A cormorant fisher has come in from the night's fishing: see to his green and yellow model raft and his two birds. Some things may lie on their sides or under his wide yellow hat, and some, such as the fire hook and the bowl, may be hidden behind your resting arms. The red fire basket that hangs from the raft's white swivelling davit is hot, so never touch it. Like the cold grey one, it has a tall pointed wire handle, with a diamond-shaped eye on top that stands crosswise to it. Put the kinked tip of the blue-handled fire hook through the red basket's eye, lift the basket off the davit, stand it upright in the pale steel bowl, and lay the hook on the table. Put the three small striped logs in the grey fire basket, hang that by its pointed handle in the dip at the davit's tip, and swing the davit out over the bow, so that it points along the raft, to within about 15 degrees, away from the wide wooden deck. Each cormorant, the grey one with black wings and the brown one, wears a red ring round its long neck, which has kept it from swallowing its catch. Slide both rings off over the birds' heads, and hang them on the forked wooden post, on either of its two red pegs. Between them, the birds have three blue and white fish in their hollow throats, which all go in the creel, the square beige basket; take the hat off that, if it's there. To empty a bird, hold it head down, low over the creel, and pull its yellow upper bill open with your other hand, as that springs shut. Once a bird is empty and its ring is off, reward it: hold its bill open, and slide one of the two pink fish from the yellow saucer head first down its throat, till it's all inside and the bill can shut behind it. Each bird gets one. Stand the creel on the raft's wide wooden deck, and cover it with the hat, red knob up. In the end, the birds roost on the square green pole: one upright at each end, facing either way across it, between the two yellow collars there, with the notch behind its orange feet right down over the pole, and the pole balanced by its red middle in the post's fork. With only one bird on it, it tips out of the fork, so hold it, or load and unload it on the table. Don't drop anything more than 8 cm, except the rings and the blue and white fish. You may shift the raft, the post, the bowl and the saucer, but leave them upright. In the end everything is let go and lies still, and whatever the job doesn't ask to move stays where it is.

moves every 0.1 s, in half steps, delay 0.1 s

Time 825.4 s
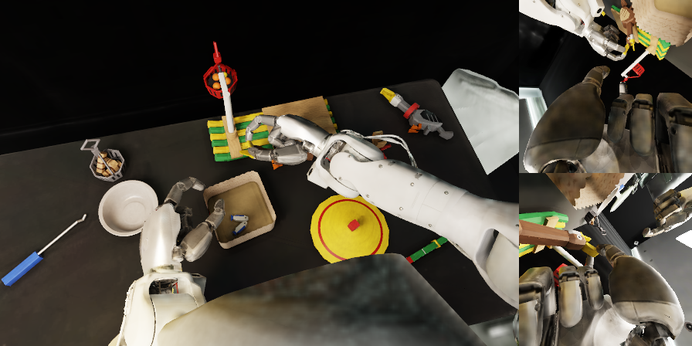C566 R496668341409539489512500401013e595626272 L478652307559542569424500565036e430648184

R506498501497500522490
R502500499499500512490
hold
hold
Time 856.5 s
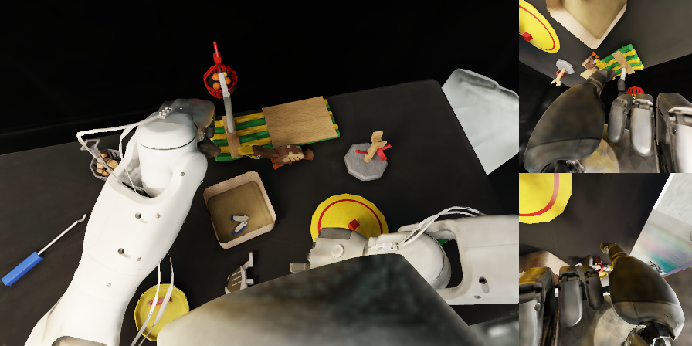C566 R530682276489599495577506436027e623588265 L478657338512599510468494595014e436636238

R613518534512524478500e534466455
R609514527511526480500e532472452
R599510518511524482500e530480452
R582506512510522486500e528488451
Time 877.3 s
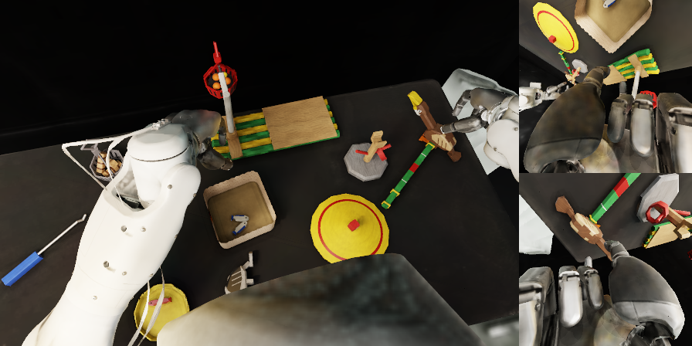C566 R609674358487598516433503426041e629612251 L485655330527596505474503596033e433637234

L531506475491508479500e486498490
L534504471492508475500e484498488
L537502468490506473500e483498485
L537502466488506472500e483498487
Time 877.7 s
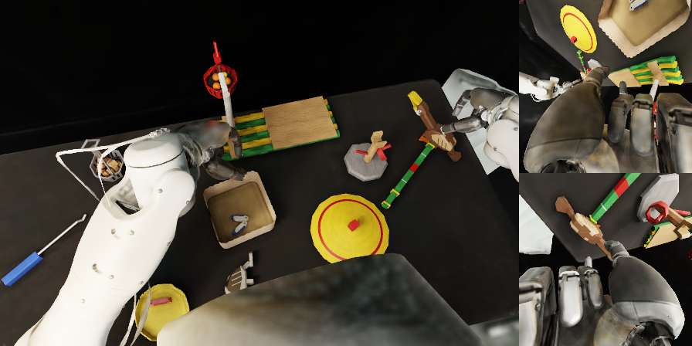C566 R609674358487598516433503426041e629612251 L492656324543590496480513597033e430637232

L536500464486506472500e483498485
L536496462485504469500e481498485
L535492459483502467500e480496483
L531490458483502467500e478496482
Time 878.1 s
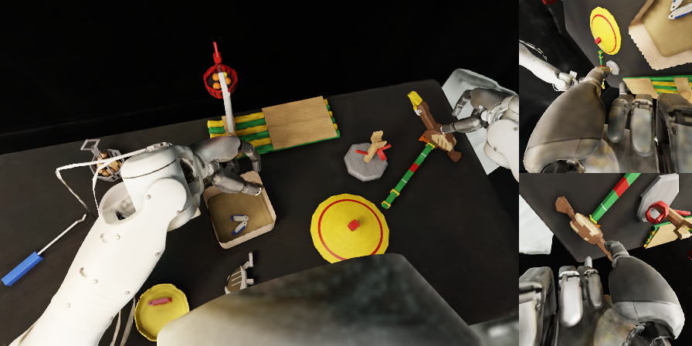C566 R609674358487598516433503426041e629612251 L500656316562577485489528595033e426636229

L529488460481500467500e478494482
L527484459478498464500e480494483
L522482460476496463500e480494481
L519480464474496465500e478492480
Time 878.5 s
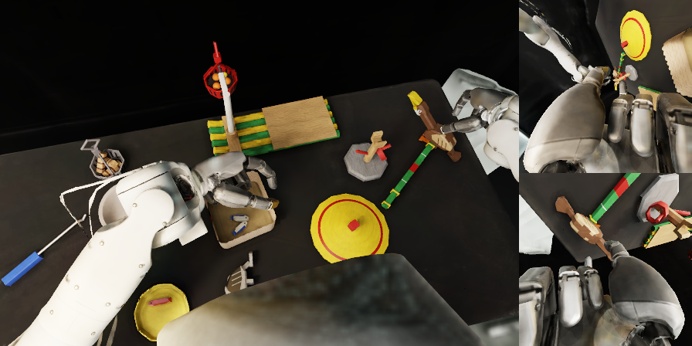C566 R609674358487598516433503426041e629612251 L507652307580554475498544590033e421635225

L514478466472494464500e480492483
L509478471470490464500e479492478
L504478474467488465500e477490478
L499478479467486467500e477488478
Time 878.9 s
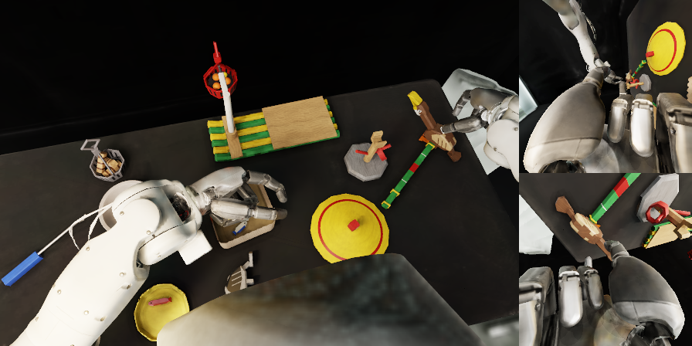C566 R609674358487598516433503426041e629612251 L510647299593523471508562578033e417633221

L494482482465486467500e477488478
L489486487461484468500e479488478
L485490492458480469500e479486476
L481496495458480471500e479486476
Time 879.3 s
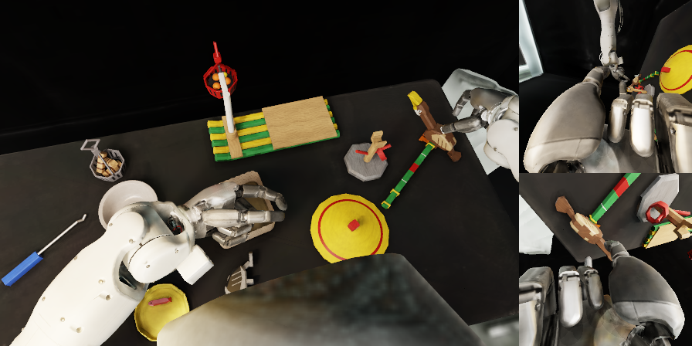C566 R609674358487598516433503426041e629612251 L509643296598491481519579559033e412631216

L476502498457480473500e481484477
L473508502455478474500e481484477
L470514503452476476500e481482477
L468522503452476478500e481482477
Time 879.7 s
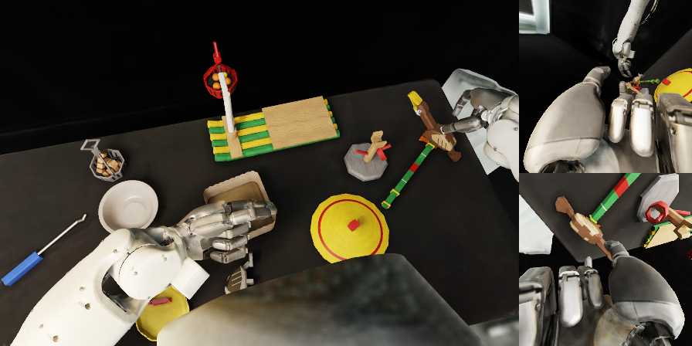C566 R609674358487598516433503426041e629612251 L504643296595468504529590533033e408627211

L467528500451476480500e483482477
L466534498451476482500e483480477
L463542493449478483500e482480479
L463546491448478485500e484480480
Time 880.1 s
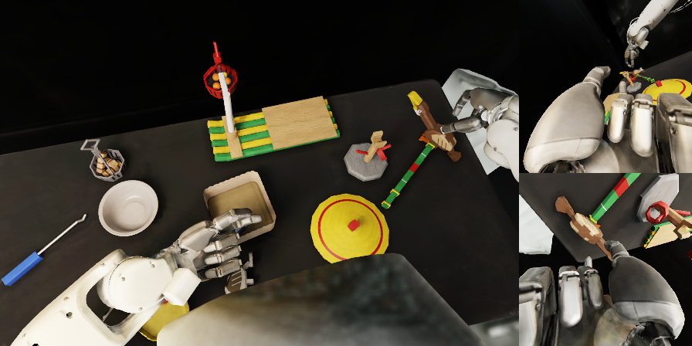C566 R609674358487598516433503426041e629612251 L496650295585461534540591504033e404623206

L465550485450478486500e486480480
L466552479450480488500e486480480
L467556475449480489500e486480480
L468554470449480489500e488480481
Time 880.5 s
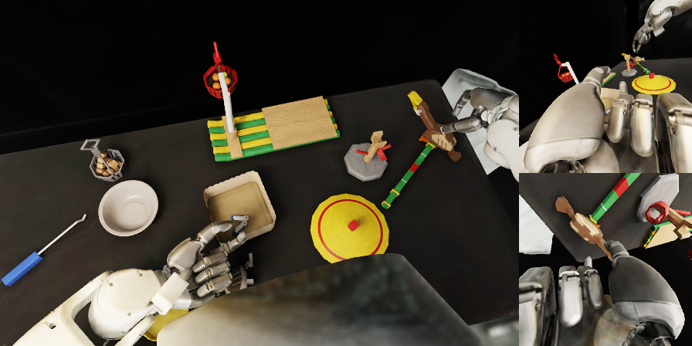C566 R609674358487598516433503426041e629612251 L489661292574471561552582477033e401619202

L470554464449482489500e488478481
L473552460451484490500e490480483
L474550456453484490500e490480483
L477546453455484491500e492480484
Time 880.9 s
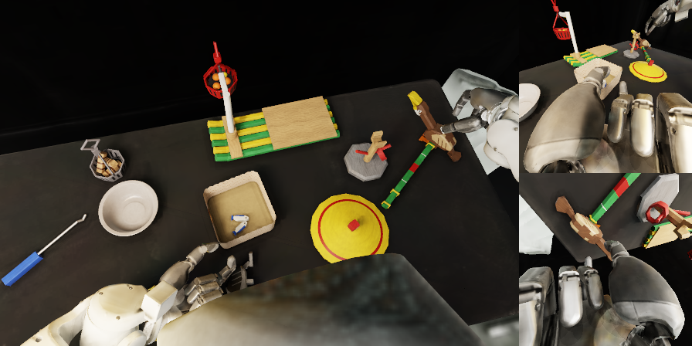C566 R609674358487598516433503426041e629612251 L483672284562492578563564456033e399615198

L479542450455486491500e491480485
L484538449457488491500e493480486
L486534449459488492500e493482488
L486532447461490492500e495482488
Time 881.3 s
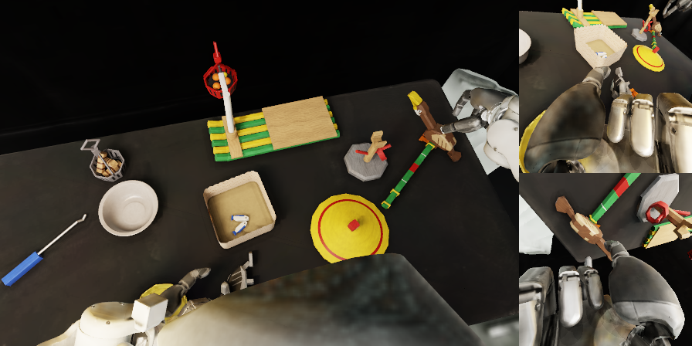C566 R609674358487598516433503426041e629612251 L479680274554514583573542446033e397610195

L487532443462492495500e495484488
L490532440462492495500e495484488
L492526449466492496500e496486491
L493520453470494495500e496488491
